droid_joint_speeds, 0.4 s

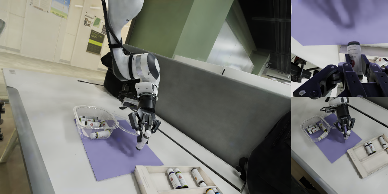R joints 30 50 -25 -98 -12 113 130, 533 -52 74, -40 -58 -71, 88 -46 -11, 22. Camera 127 -320 345, 76 61 -24, 65 -68 34

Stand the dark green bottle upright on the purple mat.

[0.00, 0.19, -0.01, 0.16, 0.03, -0.07, 0.19, 1.00]
